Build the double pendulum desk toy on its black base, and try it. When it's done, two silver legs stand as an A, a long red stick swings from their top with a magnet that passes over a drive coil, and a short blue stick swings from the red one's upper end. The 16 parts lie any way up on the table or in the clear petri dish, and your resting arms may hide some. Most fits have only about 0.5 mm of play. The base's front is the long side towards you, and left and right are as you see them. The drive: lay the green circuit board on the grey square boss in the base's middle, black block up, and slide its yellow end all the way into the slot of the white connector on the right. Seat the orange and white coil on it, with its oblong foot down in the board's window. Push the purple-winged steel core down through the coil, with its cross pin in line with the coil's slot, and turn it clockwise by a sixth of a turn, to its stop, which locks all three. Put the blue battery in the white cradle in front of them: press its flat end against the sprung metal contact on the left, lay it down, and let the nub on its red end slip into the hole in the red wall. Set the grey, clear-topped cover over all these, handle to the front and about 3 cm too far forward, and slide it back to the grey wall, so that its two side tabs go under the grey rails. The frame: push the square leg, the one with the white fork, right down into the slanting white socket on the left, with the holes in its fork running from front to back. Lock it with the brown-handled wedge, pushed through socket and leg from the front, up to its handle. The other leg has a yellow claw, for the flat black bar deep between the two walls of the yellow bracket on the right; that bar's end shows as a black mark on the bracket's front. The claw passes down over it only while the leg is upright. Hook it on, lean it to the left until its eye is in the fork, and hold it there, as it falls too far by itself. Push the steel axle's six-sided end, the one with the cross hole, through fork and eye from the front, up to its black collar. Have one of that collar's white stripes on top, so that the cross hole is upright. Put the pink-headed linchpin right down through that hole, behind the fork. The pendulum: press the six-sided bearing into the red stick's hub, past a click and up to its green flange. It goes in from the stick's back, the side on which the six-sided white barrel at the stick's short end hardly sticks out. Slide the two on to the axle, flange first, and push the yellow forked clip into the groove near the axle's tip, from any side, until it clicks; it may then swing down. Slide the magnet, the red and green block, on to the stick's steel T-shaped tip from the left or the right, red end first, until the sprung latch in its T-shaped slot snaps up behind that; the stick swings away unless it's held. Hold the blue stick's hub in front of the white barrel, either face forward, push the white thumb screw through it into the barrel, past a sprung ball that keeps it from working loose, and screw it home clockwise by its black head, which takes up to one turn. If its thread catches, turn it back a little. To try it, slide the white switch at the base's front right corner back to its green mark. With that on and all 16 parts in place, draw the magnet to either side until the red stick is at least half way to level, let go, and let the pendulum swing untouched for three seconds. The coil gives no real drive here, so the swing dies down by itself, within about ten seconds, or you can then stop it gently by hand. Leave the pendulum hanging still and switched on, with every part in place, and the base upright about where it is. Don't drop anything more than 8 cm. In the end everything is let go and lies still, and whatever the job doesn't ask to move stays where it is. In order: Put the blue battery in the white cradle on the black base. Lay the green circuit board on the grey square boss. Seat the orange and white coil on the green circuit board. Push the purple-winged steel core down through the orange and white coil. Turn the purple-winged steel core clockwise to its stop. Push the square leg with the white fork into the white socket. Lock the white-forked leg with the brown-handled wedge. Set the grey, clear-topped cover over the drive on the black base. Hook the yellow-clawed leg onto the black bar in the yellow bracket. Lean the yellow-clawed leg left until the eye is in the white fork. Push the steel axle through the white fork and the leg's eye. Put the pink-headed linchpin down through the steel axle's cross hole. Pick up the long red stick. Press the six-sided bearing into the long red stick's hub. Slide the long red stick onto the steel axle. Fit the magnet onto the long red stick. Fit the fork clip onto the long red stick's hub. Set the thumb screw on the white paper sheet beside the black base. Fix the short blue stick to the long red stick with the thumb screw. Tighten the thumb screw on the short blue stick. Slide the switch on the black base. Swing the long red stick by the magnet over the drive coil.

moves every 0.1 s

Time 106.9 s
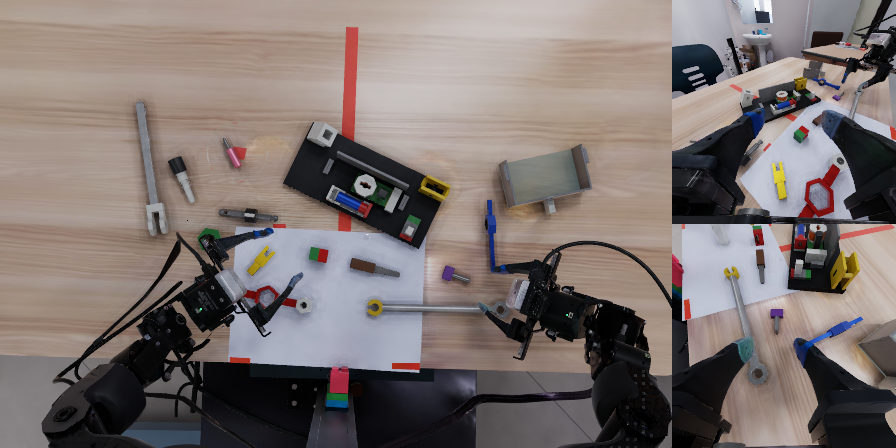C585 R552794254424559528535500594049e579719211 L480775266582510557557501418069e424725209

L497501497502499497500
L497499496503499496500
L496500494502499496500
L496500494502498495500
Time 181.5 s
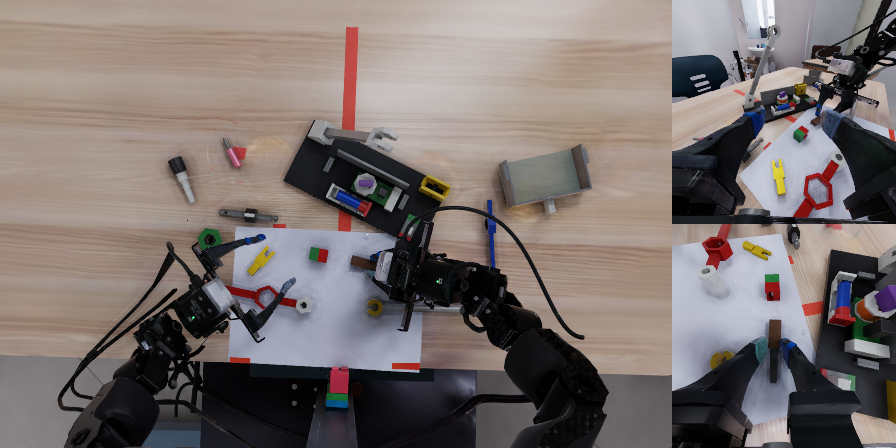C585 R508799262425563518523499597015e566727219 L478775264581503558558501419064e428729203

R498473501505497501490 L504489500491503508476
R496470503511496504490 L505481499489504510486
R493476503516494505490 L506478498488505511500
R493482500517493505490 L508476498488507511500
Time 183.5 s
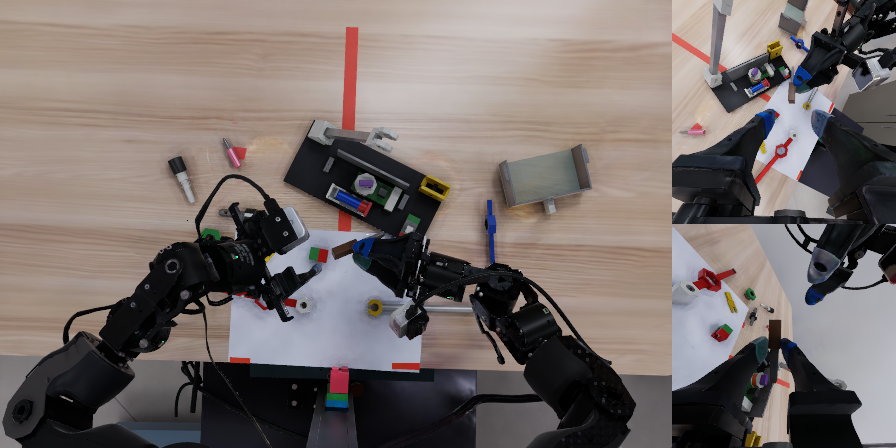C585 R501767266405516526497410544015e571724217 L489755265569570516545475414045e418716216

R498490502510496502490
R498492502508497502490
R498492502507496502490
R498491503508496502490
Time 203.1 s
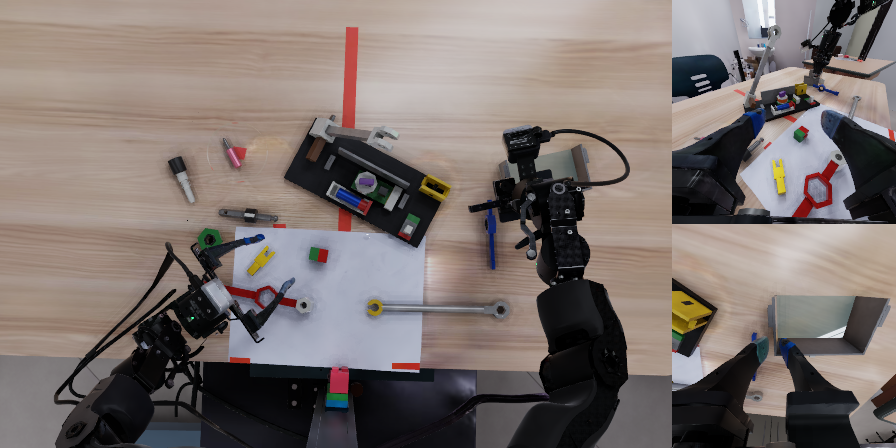C585 R563793290496598517598500522013e566719231 L478774264581501559559501419069e427729205

R501504500500500500486
R501501500500500500486
hold
hold
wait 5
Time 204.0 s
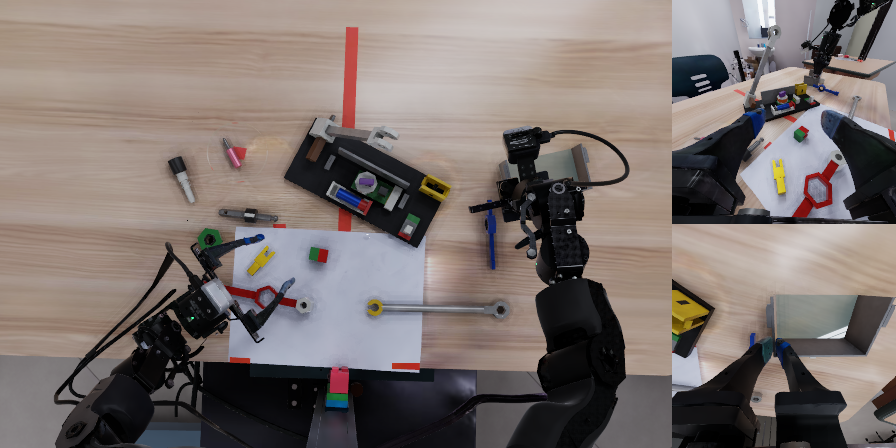C585 R564793289497598517598500522003e567719230 L478774264581501559559501419069e427728205

R497487499502498501498 L502492500503504500476
R495473497504497502498 L503484499506508500476
R489472492508493505498 L503475499510512500486
R483477488511489508498 L502470499511513500500
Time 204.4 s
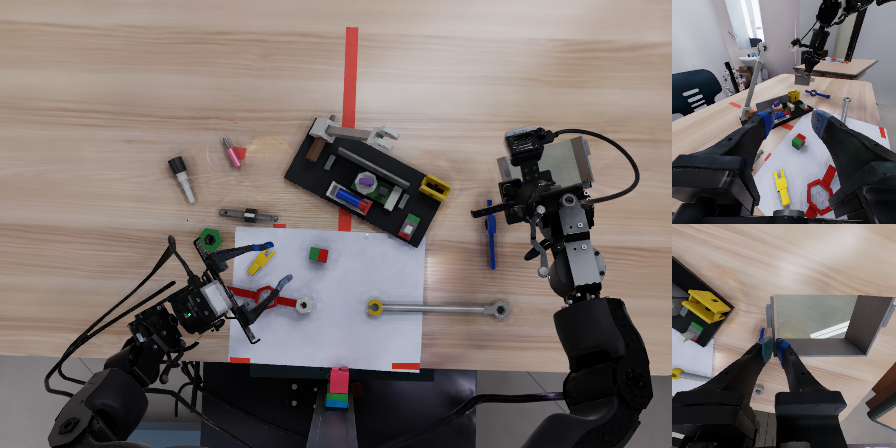C585 R561784289490596526596502529003e574717224 L479768263587496548549509413046e425727207

R479484481511487509498 L503469499511514499500
R480483483512487508497 L504469498512515499500
R481482484512487508498 L503469499512514500500
R480482483512487509498 L503469499511514500500
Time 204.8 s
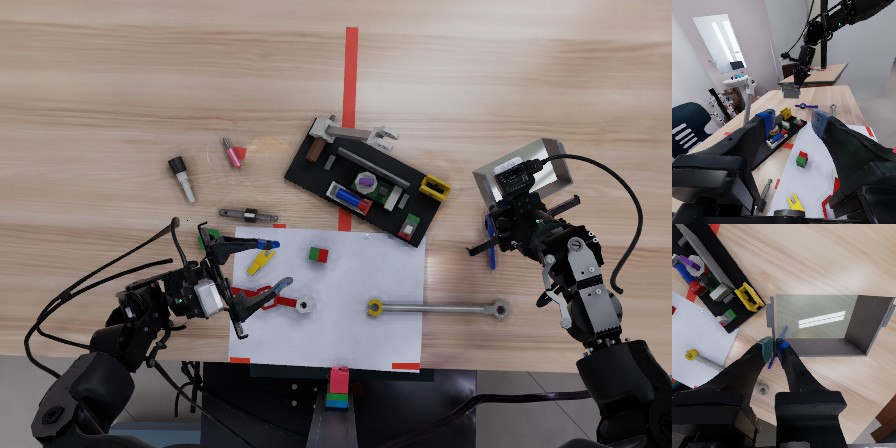C585 R553777283473588539588507547003e582714213 L481756262595488528530523408045e422723211

R481483483511488508498 L503469499511514499500
R481483483511488508498 L503469499512514499500
R480483483512488509498 L503470498512514500500
R481483483512488508498 L503469498511514500500
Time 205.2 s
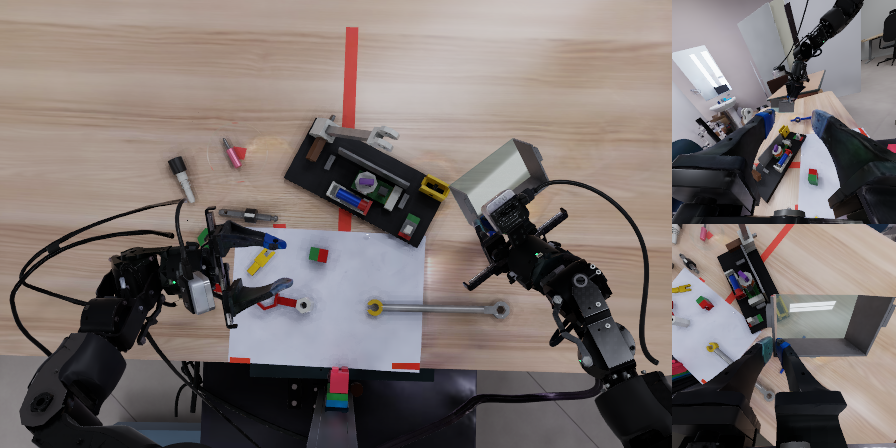C585 R545769277455576547578508562003e586709205 L483744260599484506511538408045e420719216

R482484482511487508497 L504470498511513500500
R481482483512487509498 L506470498511513500500
R482483483511488508497 L514477497508509500500
R481483483511488508497 L522484497505505500500
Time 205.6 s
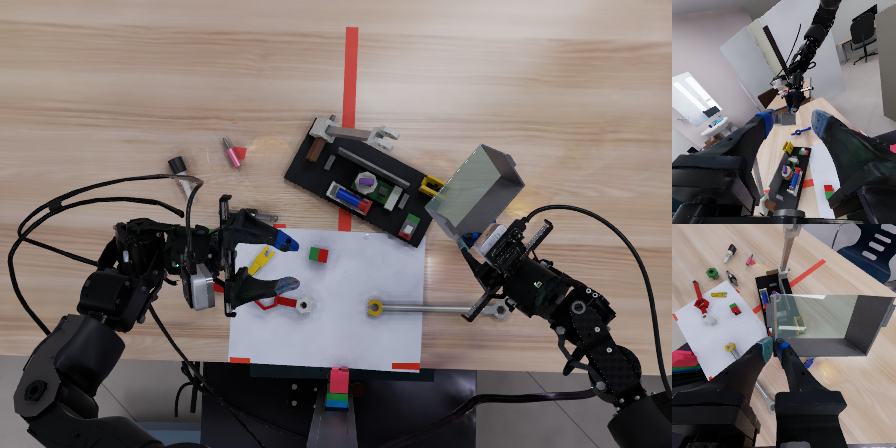C585 R537762270438561549564504576003e589704201 L488734259598485489498550413045e420717221

R481483483512488509497 L515492497502503500500e499494508
R482483483512488509498 L506495499e498493507
R482483483511488508497
R481483483511488508497 L498501501
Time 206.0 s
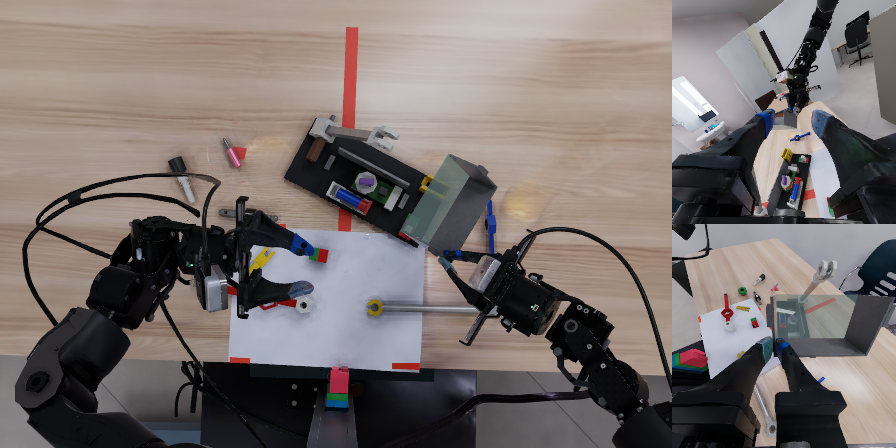C585 R531756265425546547552497586003e590702199 L491732258598483486496550413045e420716222

R481483483511488509497 L498500502
R482483483511488509497 L498500502
R482483483511489509497
R481483483511489509497 Le497494503
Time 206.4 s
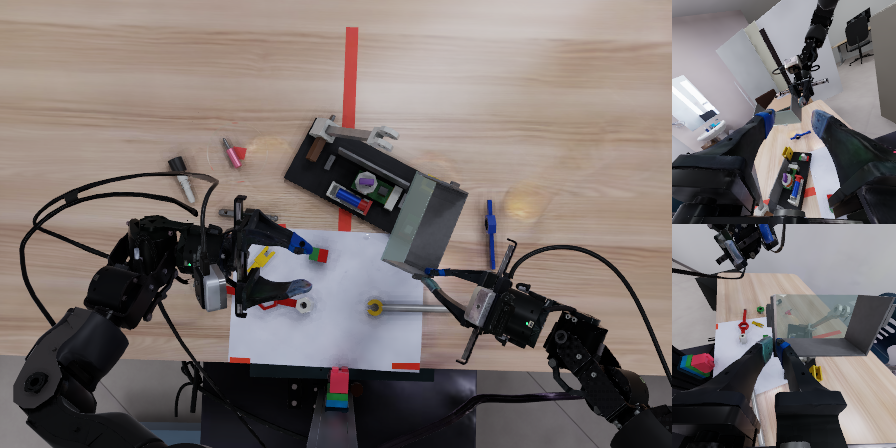C585 R523748258411526538535485593003e590703199 L491732259598484486496550414045e420715223

R480482483511488509497 Le497493504
R480482484511488510497
R481482484511488510497
R482481485512489510497
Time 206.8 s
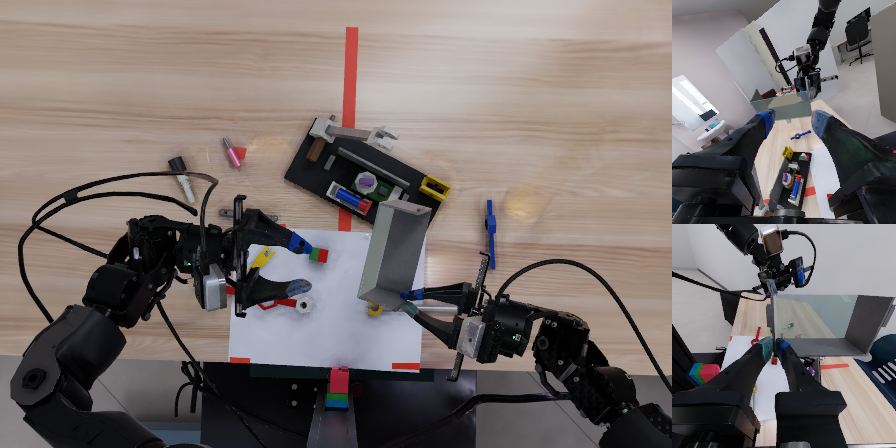C585 R514741250403510523520474594003e588706199 L490733259598484486496550414045e419714223

R482480486513489509497
R483481487512489509497
R488487492507493506497
R491489494506495505497
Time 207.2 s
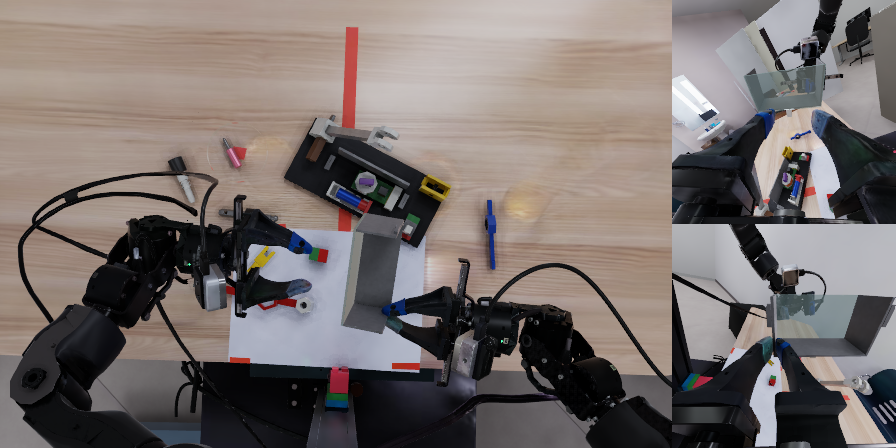C585 R509736245401498511511463592003e586710200 L490733259598484486496550414045e419714224

R490488492507494506497
R489487492507494506497
R492490494506495505497
R496493497503497503497
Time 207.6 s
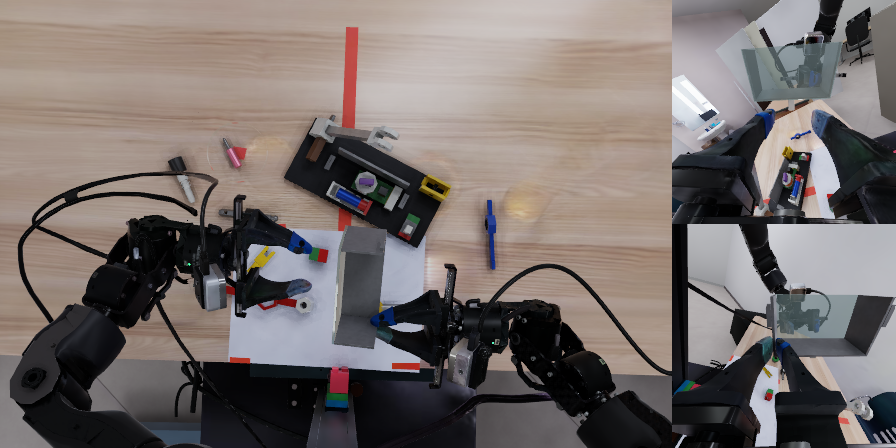C585 R506733242400492503506456590003e585712201 L490733259598484486496550414045e419714224

R496494498502498503497
R496494497503498503497
R495493495504497503497
R495493496504497503497
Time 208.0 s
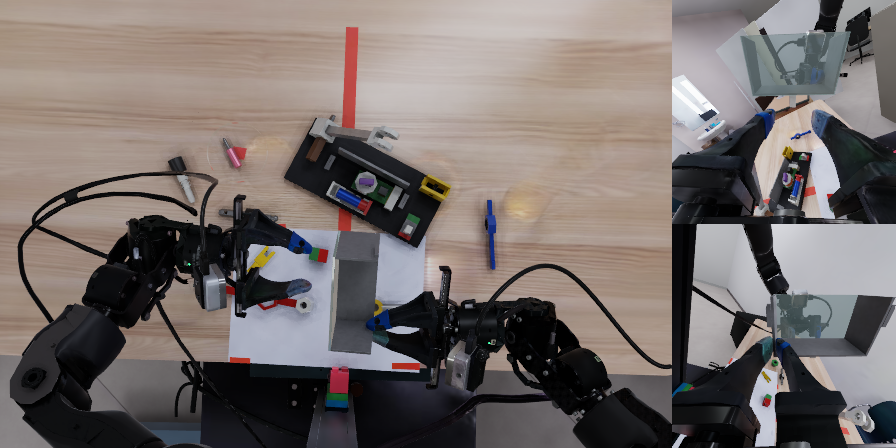C585 R504731241401490499504453588003e585713202 L490733259598484486496550414045e419714224

R494492496504497504497
R496494497503498503497
R498496499
R499497500
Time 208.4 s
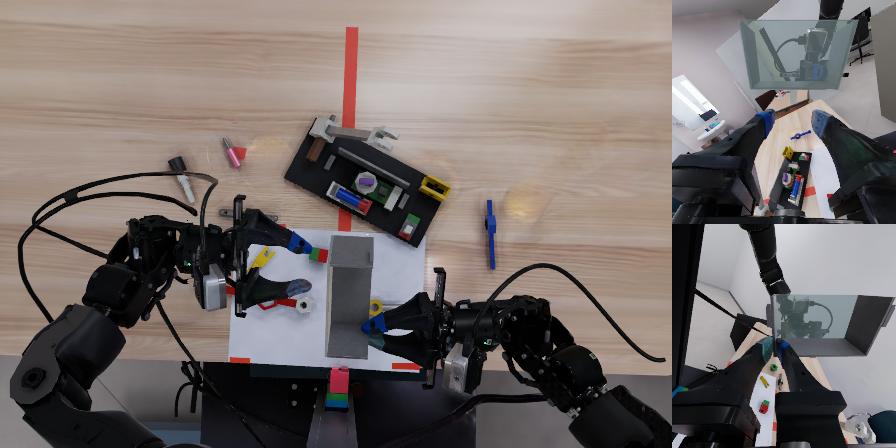C585 R503730240401488496503451587003e584714202 L490733259598484486496550414045e419714224

R499497499
R499497499
R500497499
hold
hold
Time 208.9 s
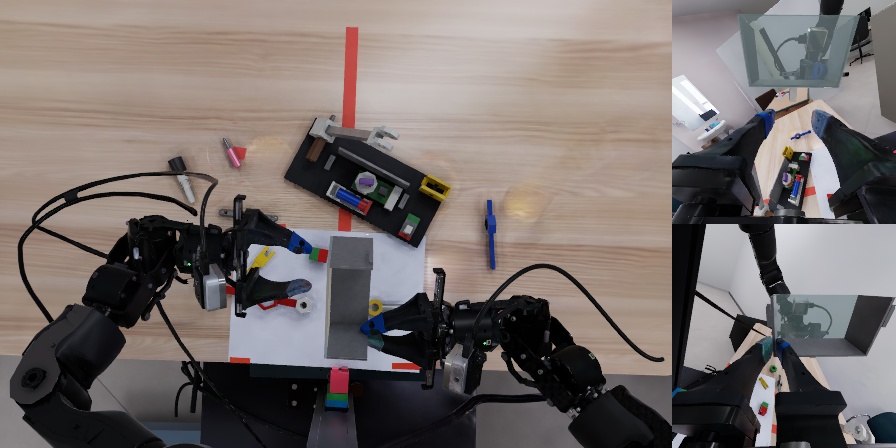C585 R503729240401487496503450587003e584714202 L490733259598484486496550414045e419714224

hold
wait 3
L509499498500500500474
L517498497500499499474
L516497496500500498486
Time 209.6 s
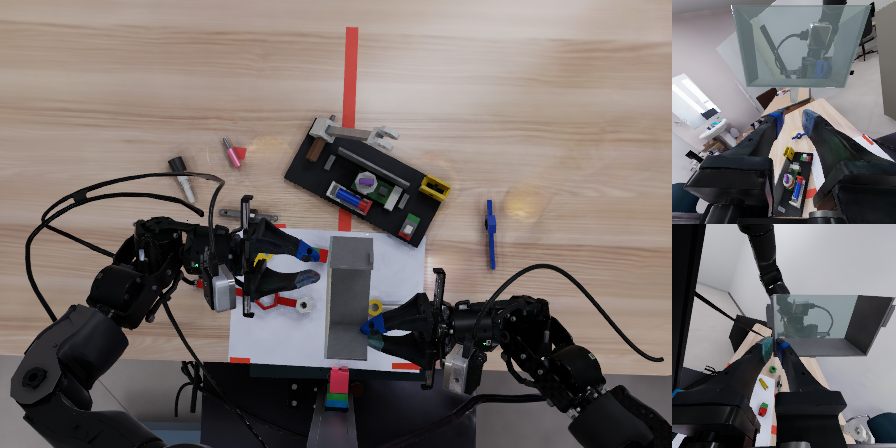C585 R503729240401486496503450587003e584714202 L494732259598485488497551414021e420714224

L515497496
L513497497
L512497496
L510498497
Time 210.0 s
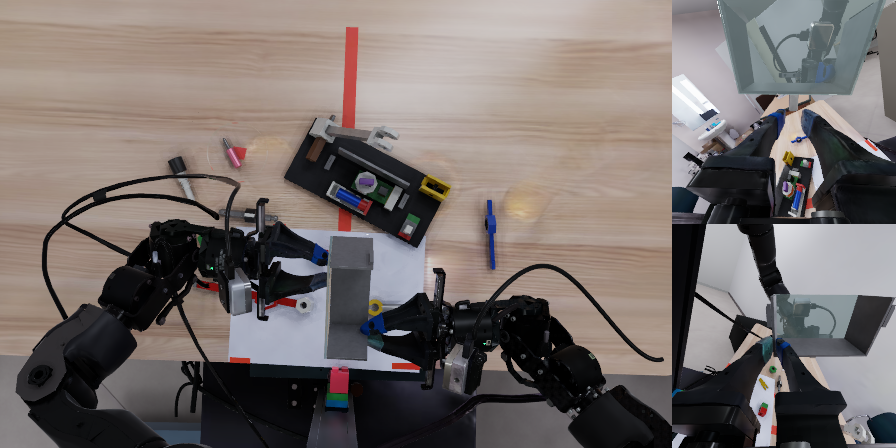C585 R503729240401486496503450587003e584714202 L497732258598485488497551414020e420715224

L509497498
L509497498
L509497497499501498500
L510497497
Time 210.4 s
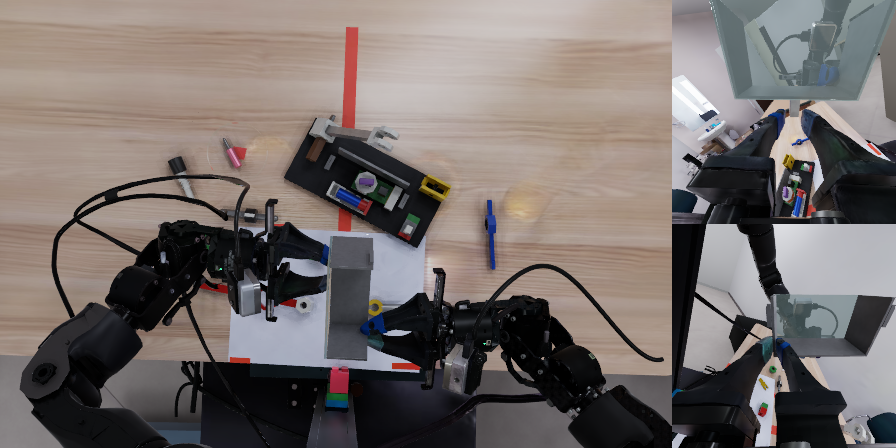C585 R503729240401486496503450587003e584714202 L501731258598485488497550414020e421716224

L507498498
L504498498499501499480
L502499499499500499480
L502499499500500499490
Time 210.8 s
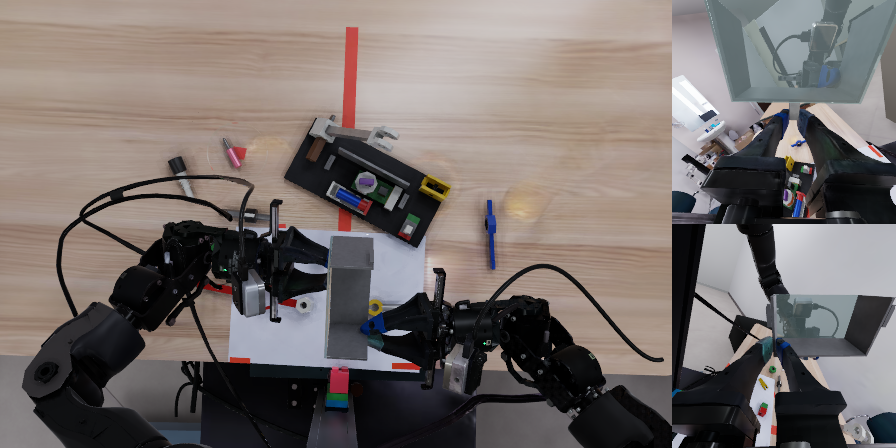C585 R503729240401486496503450587003e584714202 L501731258598484487497550414010e422716225

L502499499500500499490
L502499499500500499490
L502499499
L502499499
hold
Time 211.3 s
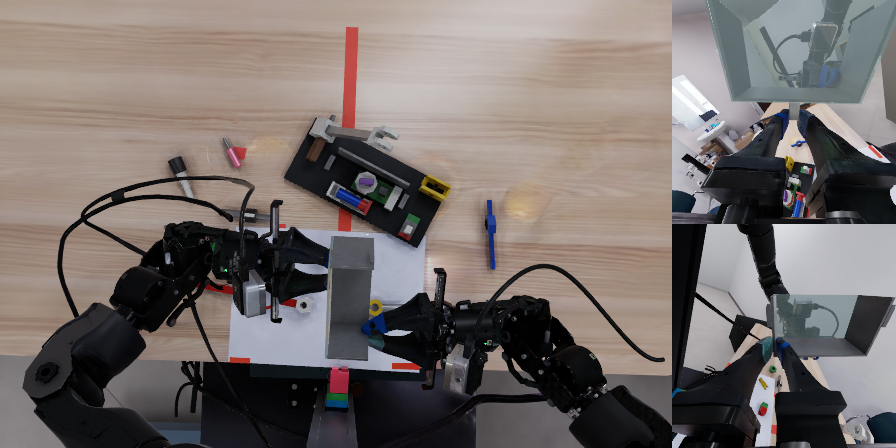C585 R503729240401486496503450587003e584714202 L502731258598484488497550413010e422717225

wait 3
R499501500500500500514
R499501500500500500508
hold
L497500501
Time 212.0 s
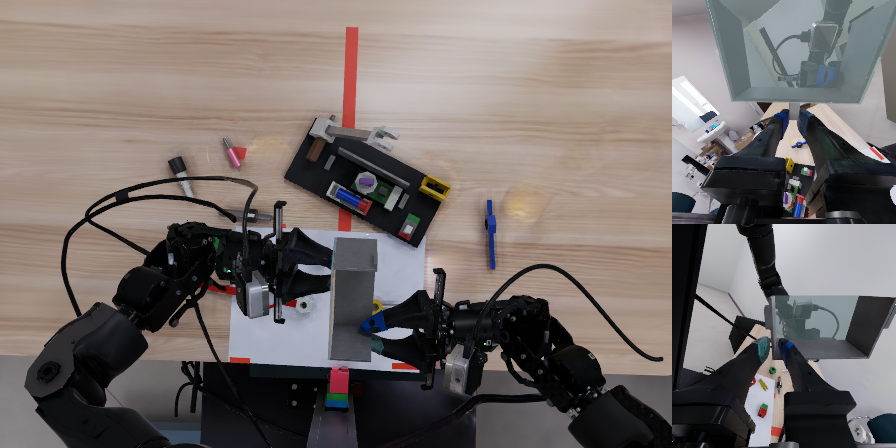C585 R503729240401486496503450587011e584714202 L503731257598484487497550414010e422717225

L498500501
L498500501
hold
R512502501
R524503501
R531511505497503500500
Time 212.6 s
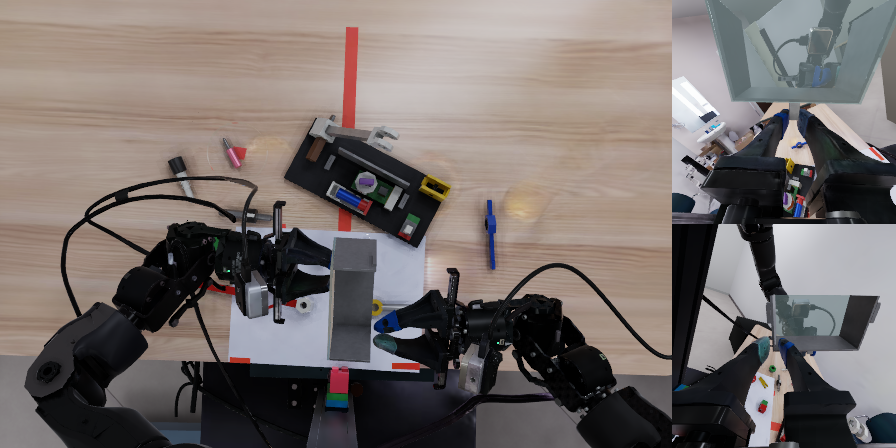C585 R508729240401484496504450587011e585712202 L502731257598483487497550414010e422717225

R532517508494506501500
R521514505494505500500
R514517507492507501540 L500505502496497503490
R512522510489510503540 L500509503493494507490
